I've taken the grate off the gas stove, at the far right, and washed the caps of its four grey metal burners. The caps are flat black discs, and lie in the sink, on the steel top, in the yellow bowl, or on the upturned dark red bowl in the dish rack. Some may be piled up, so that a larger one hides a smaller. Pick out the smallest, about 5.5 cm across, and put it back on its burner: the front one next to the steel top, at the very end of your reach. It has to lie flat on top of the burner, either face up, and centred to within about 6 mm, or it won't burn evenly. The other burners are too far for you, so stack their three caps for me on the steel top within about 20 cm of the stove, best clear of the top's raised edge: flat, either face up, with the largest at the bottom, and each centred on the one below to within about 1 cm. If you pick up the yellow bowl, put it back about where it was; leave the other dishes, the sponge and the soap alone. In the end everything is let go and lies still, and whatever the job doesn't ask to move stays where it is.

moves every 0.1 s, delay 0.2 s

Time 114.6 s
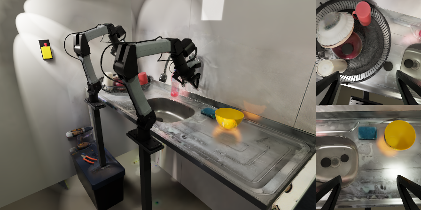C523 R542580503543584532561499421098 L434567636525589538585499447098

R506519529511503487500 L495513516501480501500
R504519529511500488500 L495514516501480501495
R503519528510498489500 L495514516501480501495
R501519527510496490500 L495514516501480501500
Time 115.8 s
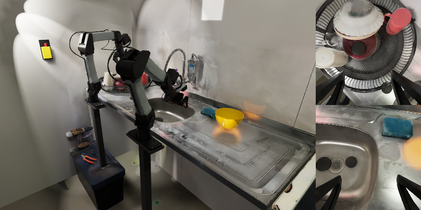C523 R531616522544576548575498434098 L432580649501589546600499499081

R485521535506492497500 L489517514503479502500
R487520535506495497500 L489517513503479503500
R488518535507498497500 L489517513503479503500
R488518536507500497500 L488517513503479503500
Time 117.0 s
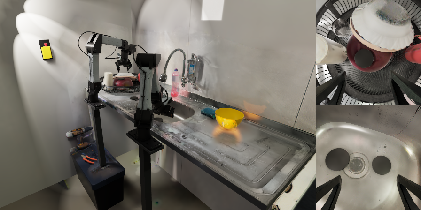C523 R512645550535576554585498448098 L428598659476587543587500549076

R486513537502499500500 L490502503502495504500
R491508528 L490501502501496504500
R491505523501496500500 L490501502501497505500
R491505517498493501500 L490502501500497505500
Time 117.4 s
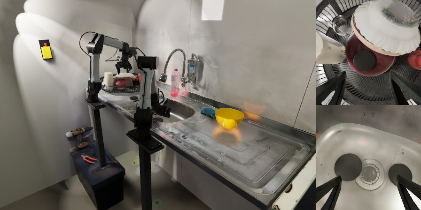C523 R507650562533576556587499451098 L428600660474586544585498553076

R489506517497491501500 L491502500500498504500
R487507515496489501500 L494502500499499503500
R488507509496491501500 L496501499
R488506506495487501500 L498501498
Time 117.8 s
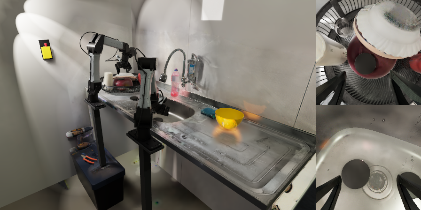C523 R505650567529576558589500455098 L426600661471585545584500555076

R488505505494485501500 L499501498
R488503506494482501500 L499501498
R490503505495486501500
R493506502495486501500
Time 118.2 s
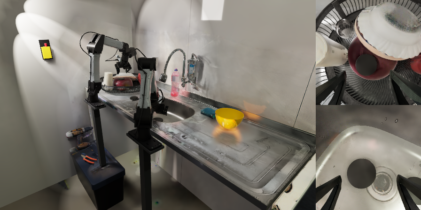C523 R502650569521578558594499466098 L426600661470585544583500555076

R495509501495485501500
R495511500495484501500
R496509501496488501500
R495507501497492501500
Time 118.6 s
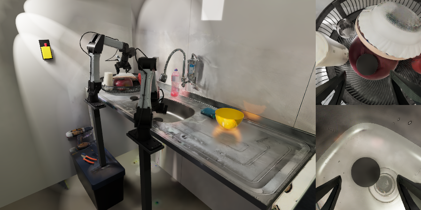C523 R501651570514581557598499478098 L425600661470585544583501555076

R496505501498495501500
R498504502499496501500
R498504502
R499504502
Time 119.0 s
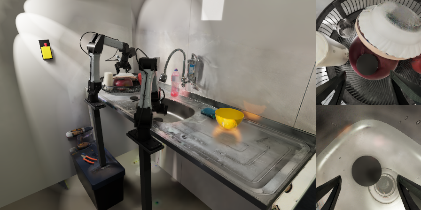C523 R500652569510582557599499483098 L425600661470585544583501555076

R500503501
hold
hold
hold
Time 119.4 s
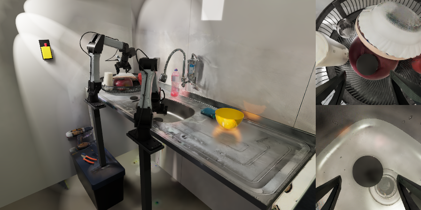C523 R500653570509582556599500485098 L425600661470585544583501555076

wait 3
R499508504500501500495 L498508503500500500495
R499516508500501500495 L495516505500500500495
R499521509500501500495 L495523507500500500494
R499519508 L497523508501500499495
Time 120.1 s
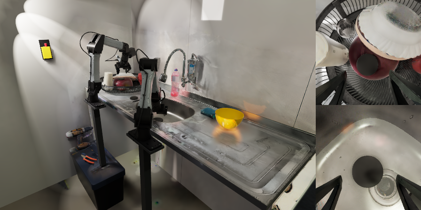C523 R500655570508583555599500486094 L424602661469585543583502555072

R499512509503501499500 L501518509
R500503510504501499500 L503509508503501497500
R500501510505501499500 L504507507503501497500
R500501509504501499500 L504507505502501498500
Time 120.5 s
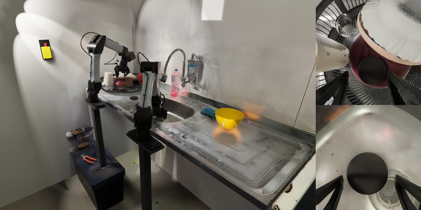C523 R500663570508584553599500486092 L422609661468585542583504556068

R500503508504501499500 L503509504
R499505506503501499500 L503509504
R499505506503501499500 L502510504
R499504506503501499500 L502510503
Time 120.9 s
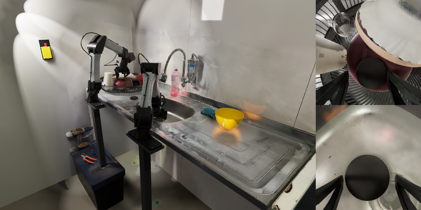C523 R500664571508584554599500486092 L422611662468585542583504556068

R499502506503501499500 L502507503
R499502503 L503505503
R499502501 L502504501
R499502500501501500495 L502504501500501499495
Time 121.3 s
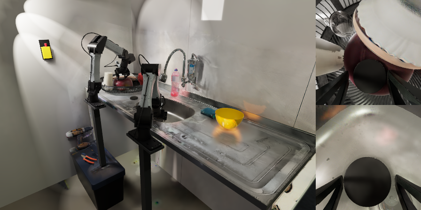C523 R500665573508583556599500486092 L423612663469584544583502556068

R498502500501501500495 L501504500500501499495
R499502499500501500494 L501504500499501499494
R499502498500501499494 L500504499499501499494
R500502497499501500494 L500503498499501500494
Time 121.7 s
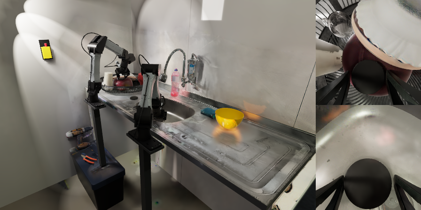C523 R500665574508582557599500486086 L423612664470584545583500555062

R501502497499501500494 L499503497498500500494
R501502497499501500494 L498503496498500500494
R501502497499501500494 L498503496498500501494
R501502497499501500495 L498503496498500501494
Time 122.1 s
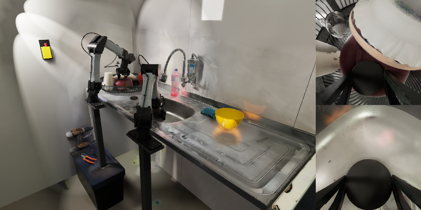C523 R499665574508582557599500486079 L424613664471584546583499555054

R501502497499500500495 L498503496498500501495
R500502497499500500507 L498503496498500501495
R500502497 L498503496498500501507
R500502497 L498503496
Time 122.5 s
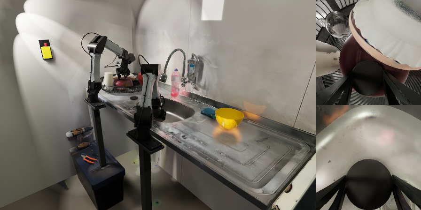C523 R500665574509582557599500485079 L424613664471584546583499555053

R500502497 L498503496
R500502497 L498503496
R500502497 L498503496
R500502497 L498503496
R500502497 L498503496
R500502497 L498503496
R500502498 L498503496
R499502498 L498503496
R499502498 L498503496
R500502498 L498503496
R500502498 L498503496
R500502498 L498503496
R499502498 L498503496
R500502498 L498503496
R500502498 L498503496
R500502498 L498503496
R499502498 L498503496
R499502498 L498503496
R500501498 L498503496
L498503496
R500488499 L498491491
R500475499 L499478487
R506466491502504499500 L501471483497502501500
R513458486507507499500 L505464483499505500500
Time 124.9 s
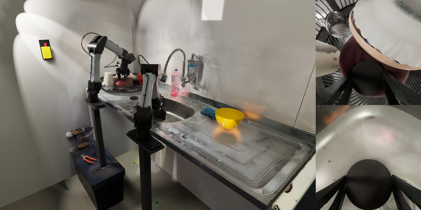C523 R499665573508583555599500485079 L423612663470584545583500555053

R522452488514510497500 L512464485502510498500
R530446497520513496500 L518467486505515496500
R535440507526515495500 L521472486506517496500
R537435515529515493500 L520481482505518496500
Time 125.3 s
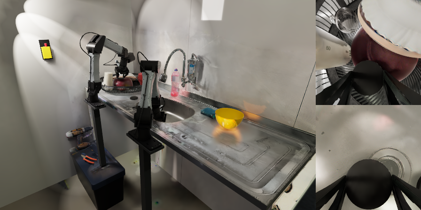C523 R502664555512588545598498479079 L423608656471587541587506549053

R529439528528511494500 L517484490505513497500
R530438527528510493500 L518485490506514496500
R531437523528511493500 L519484490507515495500
R535434513526512493500 L521484484507518495500
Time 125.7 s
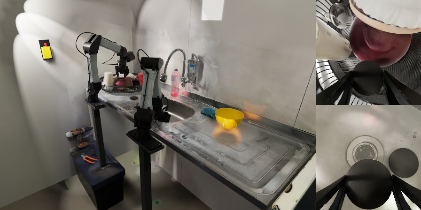C523 R509658549520585549594497467079 L426607649477588542593507535053

R538431511525513492500 L523482483507519494500
R531438522524510492500 L520481492507513494500
R530439520523509492500 L520482493507513494500
R530440514521509493500 L520482491507514494500
